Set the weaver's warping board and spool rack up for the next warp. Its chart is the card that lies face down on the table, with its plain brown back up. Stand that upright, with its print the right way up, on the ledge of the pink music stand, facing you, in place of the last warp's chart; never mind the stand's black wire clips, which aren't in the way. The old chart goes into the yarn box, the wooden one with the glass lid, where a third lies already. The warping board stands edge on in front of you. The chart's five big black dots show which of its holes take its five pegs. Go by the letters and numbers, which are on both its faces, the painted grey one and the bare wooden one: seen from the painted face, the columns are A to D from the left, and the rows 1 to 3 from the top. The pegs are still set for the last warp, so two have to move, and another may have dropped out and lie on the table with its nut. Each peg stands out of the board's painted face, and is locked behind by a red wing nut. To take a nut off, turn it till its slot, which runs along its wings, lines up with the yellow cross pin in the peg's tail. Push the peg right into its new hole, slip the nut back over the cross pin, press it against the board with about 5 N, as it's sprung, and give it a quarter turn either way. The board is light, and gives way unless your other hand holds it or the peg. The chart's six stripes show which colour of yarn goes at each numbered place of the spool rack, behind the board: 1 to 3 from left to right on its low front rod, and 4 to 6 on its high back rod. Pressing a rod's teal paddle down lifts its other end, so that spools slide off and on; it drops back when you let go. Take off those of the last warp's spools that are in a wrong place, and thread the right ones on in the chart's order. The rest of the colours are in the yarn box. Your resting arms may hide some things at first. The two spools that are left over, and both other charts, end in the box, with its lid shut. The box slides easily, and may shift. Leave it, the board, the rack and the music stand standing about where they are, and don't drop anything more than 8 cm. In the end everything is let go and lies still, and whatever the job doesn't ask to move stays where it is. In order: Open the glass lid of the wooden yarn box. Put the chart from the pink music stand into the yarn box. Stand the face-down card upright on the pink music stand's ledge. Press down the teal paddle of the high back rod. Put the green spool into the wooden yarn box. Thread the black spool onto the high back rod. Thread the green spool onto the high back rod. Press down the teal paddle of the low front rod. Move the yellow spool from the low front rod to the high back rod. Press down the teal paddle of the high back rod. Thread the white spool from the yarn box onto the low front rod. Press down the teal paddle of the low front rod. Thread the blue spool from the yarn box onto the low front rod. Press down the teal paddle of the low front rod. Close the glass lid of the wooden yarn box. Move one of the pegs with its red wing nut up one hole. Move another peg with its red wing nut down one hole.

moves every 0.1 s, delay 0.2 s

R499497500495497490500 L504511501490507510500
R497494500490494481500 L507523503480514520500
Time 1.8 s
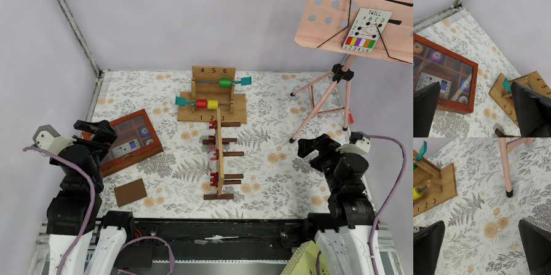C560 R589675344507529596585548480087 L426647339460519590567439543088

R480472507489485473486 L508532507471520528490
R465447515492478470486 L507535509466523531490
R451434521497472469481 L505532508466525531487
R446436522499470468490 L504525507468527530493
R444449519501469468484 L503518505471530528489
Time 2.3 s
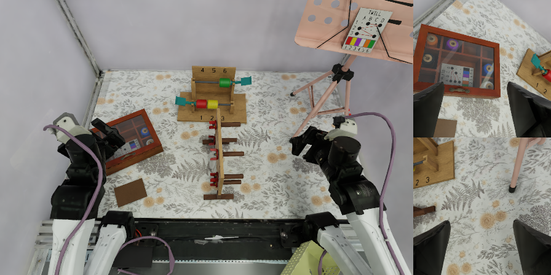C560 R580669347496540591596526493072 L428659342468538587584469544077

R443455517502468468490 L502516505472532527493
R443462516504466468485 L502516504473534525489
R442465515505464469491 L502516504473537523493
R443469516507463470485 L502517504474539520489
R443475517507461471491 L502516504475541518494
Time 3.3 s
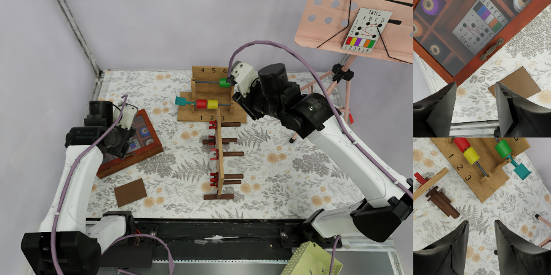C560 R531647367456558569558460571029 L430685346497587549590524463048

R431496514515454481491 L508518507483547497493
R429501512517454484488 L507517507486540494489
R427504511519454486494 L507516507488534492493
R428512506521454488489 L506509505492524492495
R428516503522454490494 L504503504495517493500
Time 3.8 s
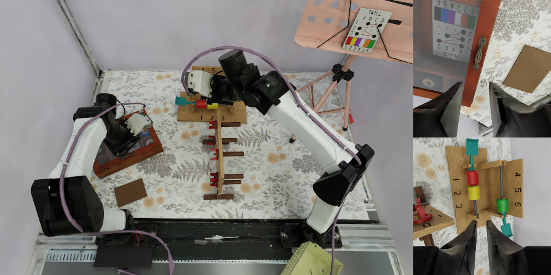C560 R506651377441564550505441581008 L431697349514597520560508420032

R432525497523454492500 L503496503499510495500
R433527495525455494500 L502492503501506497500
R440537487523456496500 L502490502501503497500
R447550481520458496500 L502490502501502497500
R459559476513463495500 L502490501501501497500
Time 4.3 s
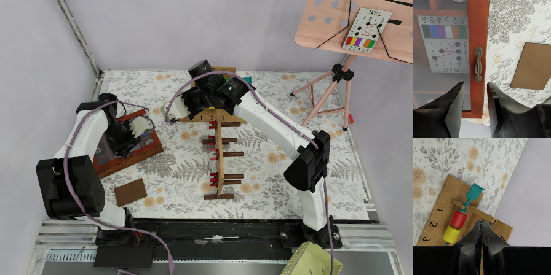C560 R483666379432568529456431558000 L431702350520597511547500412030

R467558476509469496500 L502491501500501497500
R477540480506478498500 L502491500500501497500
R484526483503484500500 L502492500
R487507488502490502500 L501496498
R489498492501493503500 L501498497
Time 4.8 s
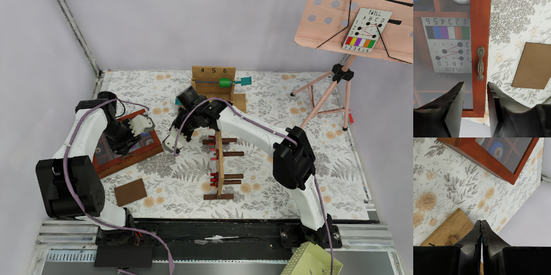C560 R473691371434574510431434530000 L432700351522597512546501411030

R491496493500495503500
R492496493500496503500
R492496493499497503500
R492496493499497503500
R493497493499497503500
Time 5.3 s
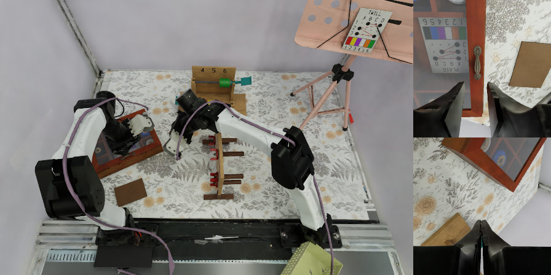C560 R472693371433574509430434525000 L432699350523597510546499411030

R495498495
R498499498
hold
hold
R502500501
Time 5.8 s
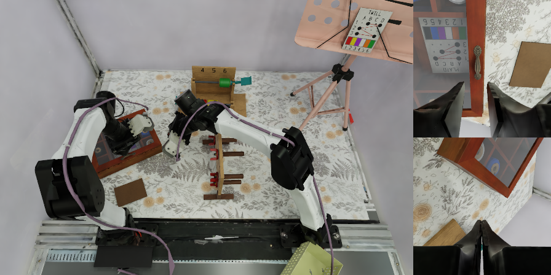C560 R470692369431572506431432524000 L432699350523597510546499411030

R502499501
R502498501
R501498501
R501498501
R501498501
R501498501
R501498501
R501498500
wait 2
R500498500
R500498501
hold
R496501504501501501500 L499507506503500501500
R492504506502501502500 L498513512506500501500
R489511508502501502500 L499522506504500501500
R487519509 L500531496500500500500
R487529508 L501531488496500500500
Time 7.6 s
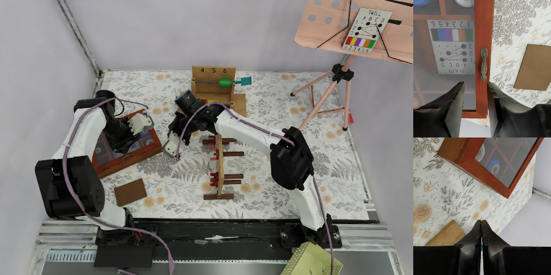C560 R469692369430571506432431523000 L432700353523596515546503411030

R487536507 L501526487495500500500
R489533504499501498500 L501518490496500500500
R491529502 L501515489495500500500
R494522501499501498500 L501513489495500500500
R496516501499501498500 L501512488495500500500
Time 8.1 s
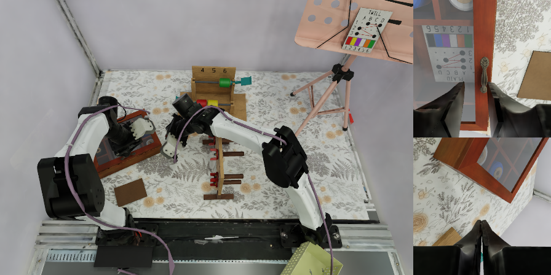C560 R466699371430571507432430523000 L432706352523596515546503411030

R498514501 L501512489495500500485
R498513502 L501513488495500500485
R498513501 L501513489495500500490
R498513501 L501512488495500500500
R498511502 L501510490495500500500
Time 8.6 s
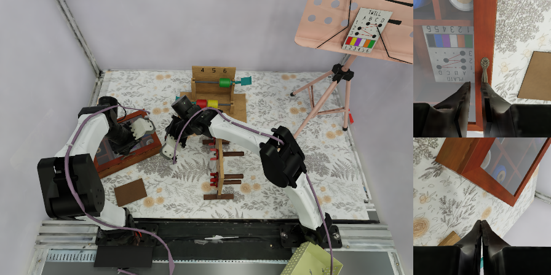C560 R466701371430571506432430523000 L432706352523596515546503411015

R498505502 L500507493496500500500
R498497502 L500511493496500500500
R497492502 L500515494497500500500
R497492502 L500515494496500500500
R498494501 L501514493496500500500
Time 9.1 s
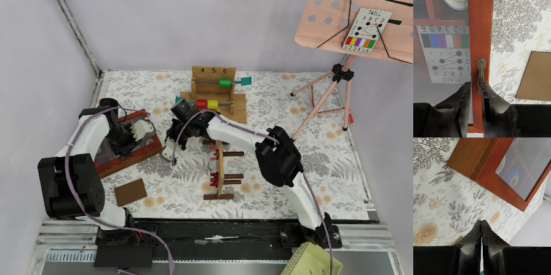C560 R466705371432573506430433524000 L432707351523596514546502411015

R500497500 L501514493496500500500
L501514493496500500500
L501514493496500500500
L501515493496500500500
L500514493496500500500
L501515493496500500500
L500515493496500500514
L500514493496500500514
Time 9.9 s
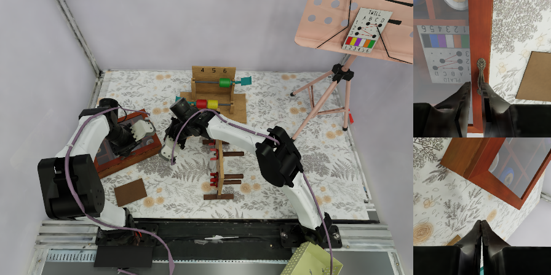C560 R465704371431572506431432524000 L432707351523596515546503411015

L501515492495500499510
L503515489494500498500
L503515488493500498500
L504515487493500498500
L504506482491500498500
L505497477488500498500
L503490484491500498500
L502483492495500498500
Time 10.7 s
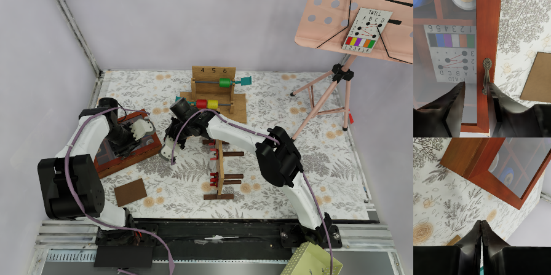C560 R465704371431572506431432524000 L431707352522596516546505411028

L501483502
L501488504
L501493500
R500498500 L502495499
R500497500 L501494500
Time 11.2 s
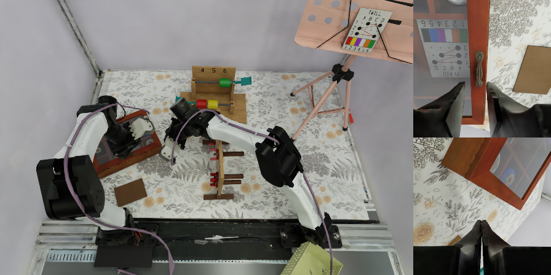C560 R465704371431572506431432524000 L431704350522597512546501411028

R500498500 L501494501
R500498500 L501495501
R500498500 L501497501
R500498500
R500498500
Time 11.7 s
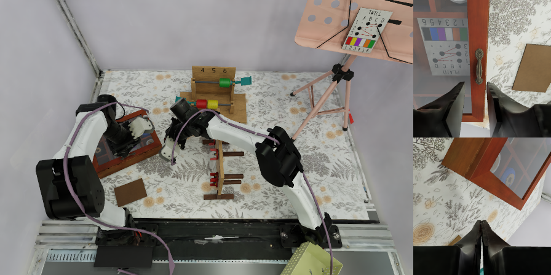C560 R465705371431572506431432524000 L431703350522597512546500411028

R499498500
R499498499
R500498500
R500498500
R500498500
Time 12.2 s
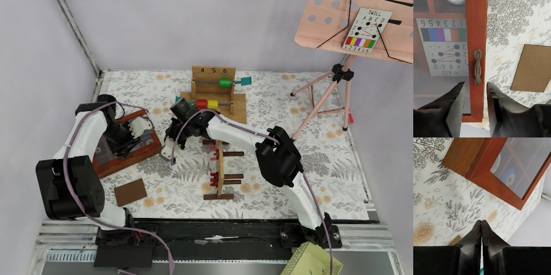C560 R465704371431572506431432524000 L432702350523597512546500411028

R499498500
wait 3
L503507502
L506514503
L506513502
L505512499
L505517497
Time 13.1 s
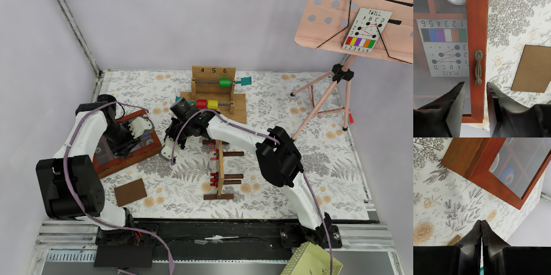C560 R465704371431572506431432524000 L432703351523596512546500411028

L505522496
L505521494
L505517493
L505511494
L505509494
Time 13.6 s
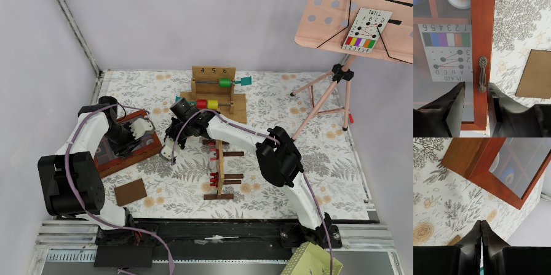C560 R465704371431572506431432524000 L432706352523596513546501411028

L505508493498500500487
L505508493497500500487
L505508493497500500490
R501502499 L504507494
R501502499 L504507493
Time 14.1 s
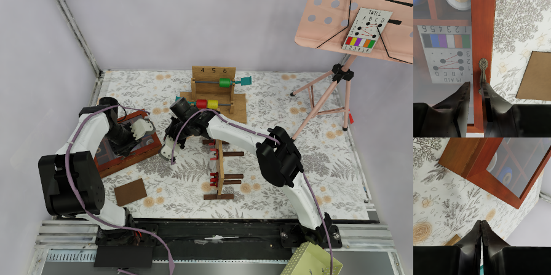C560 R465703371431572507431432524000 L432707352523596513546501411016

R501502499 L504507493
R501502499 L504511493
R501502499 L504514493
R501502499 L504514493
R501502499 L504514493
R501502499 L504514494497500499500
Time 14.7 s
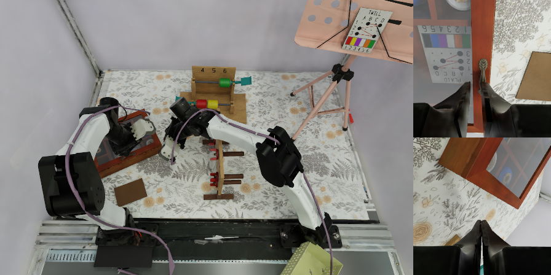C560 R465703371431572507431432524000 L432707352523596514546502411016

R501502499 L504514493496500499500
L504514493496500499500
R501502499 L504514493496501499500
R501502499 L504514493496501499500
R501502499 L504514493496501499500
R501502499 L504514493496501499500
R501502499 L504514493496501499500
L504514493496501499500
L504514493496501499500
L504514493496501499513
L504514493496501499514
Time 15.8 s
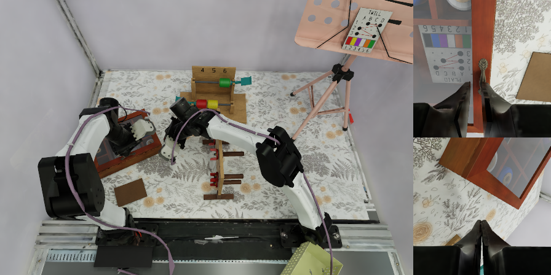C560 R465704371431572507431432524000 L432707352522596515547503412016

L504514492496501499510
L506515490494501498500
L506515489494501498500
L506515488494501498500
L506515488494501498500
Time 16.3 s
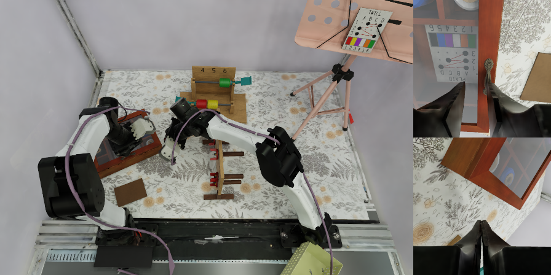C560 R465704371431572506431432524000 L431707353521596517547505412028

L507506483491501497500
L507497478489501497500
L506490485492501498500
L505483492495501498500
L502482502
L501484507
L501489504
L501491502
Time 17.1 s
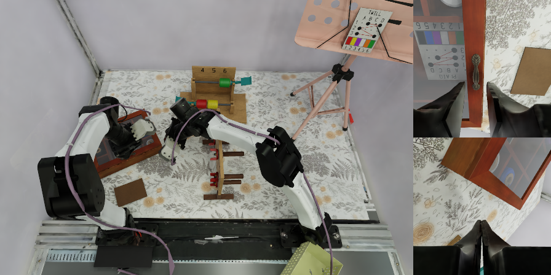C560 R465704371431572506431432524000 L432705350522597511546499411028

L501492503
L501491504
L500492504
L500495502
hold
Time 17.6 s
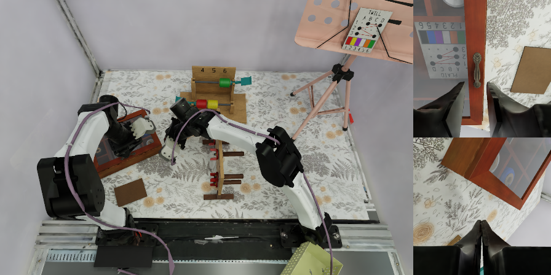C560 R465704371431572506431432524000 L432703350523597511546500411028

hold
hold
hold
hold
L501508504502500500500
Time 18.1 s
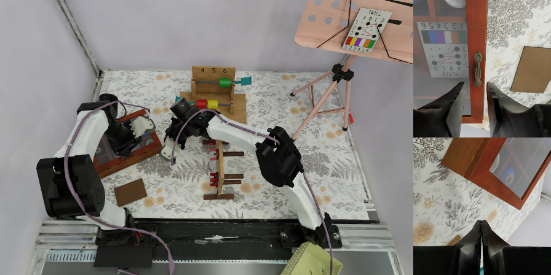C560 R465704371431572506431432524000 L433702351523597511546499411028

L502515507504500501500
L502520504502500500500
L502524498
L501519495498500500500
L501515494
L501511496
L501510496
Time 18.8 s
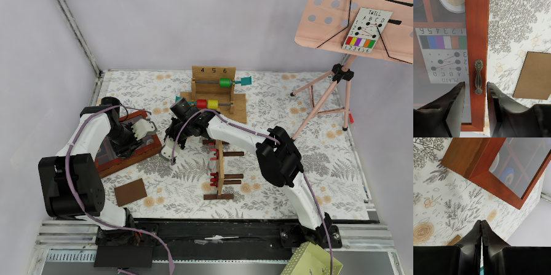C560 R465704371431572506431432524000 L433706351523596513546501411028

L500510495498500500487
L501510495498500500487
L501510495498500500490
L500509496
L500505498
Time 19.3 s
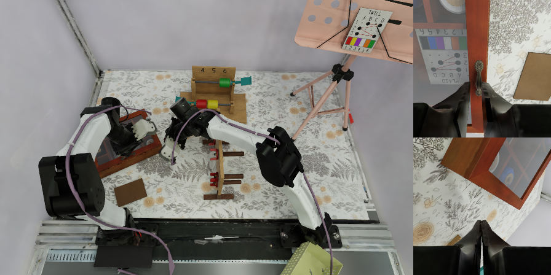C560 R465704371431572506431432524000 L433707351523596512546501411016

L500502500
L500504500
L500508500
L500507499
L500504500
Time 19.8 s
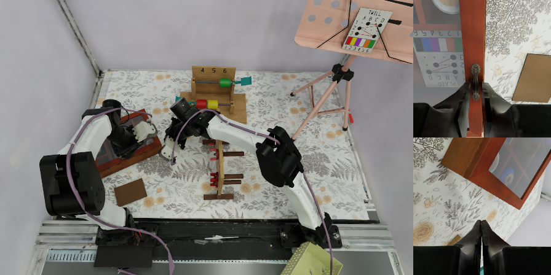C560 R465704371431572506431432524000 L433709350523597512545500411016

L500503500
L500503499
L500503499
L500503499
L500503499
L500503499
L500502499
L500501498
L500501499499500500485
L500501499499500500485
L500493493496500500489
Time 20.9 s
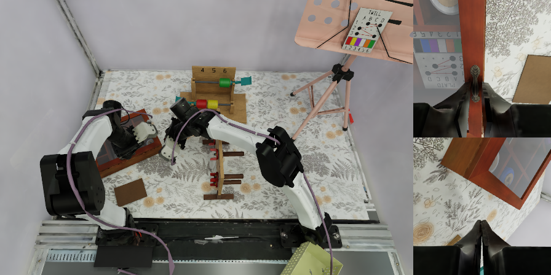C560 R465704371431572506431432524000 L433710350523597512546500411014

L500485486492501499489
L499474490493501499489
L498464493494501499490
L496457498496501500490
L493454505
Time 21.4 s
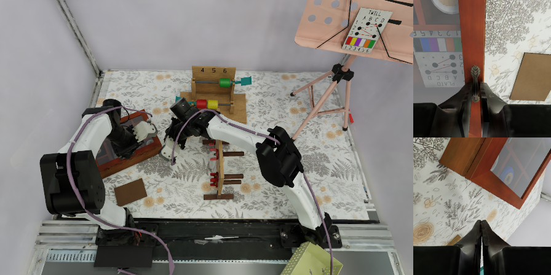C560 R465704371431572506431432524000 L434708349524597508546496411012

L491453515503502502490
L488454521506501502490
L488460523508501502490
L487465523509501503490
R496503500499501499500 L488474521510501503490
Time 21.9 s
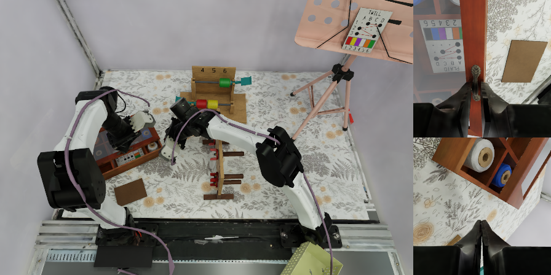C560 R465704371431572506431432524000 L434696350525597502546490412014

R491507498498503498500 L489479520510501503490
R483509497498503497500 L490483518510501503490
R476512496498503497500 L490483518510501503490
R473520496498502496500 L490483518510501503490
R477532495497502494500 L490483518510501503490
